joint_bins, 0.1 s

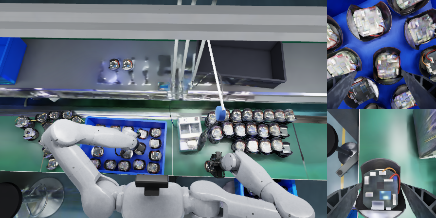R joints -65 23 18 -130 18 6 37, 155 -313 76, 0 27 -96, 100 0 0, 64. L joints 151 54 -118 -128 -144 20 35, 255 142 66, 2 -4 -100, -45 -89 2, 78. Camera 71 -45 1254, 35 2 -94, 2 -100 -1

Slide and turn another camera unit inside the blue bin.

128 128 128 128 128 128 128 153 129 129 127 128 125 127 129 240
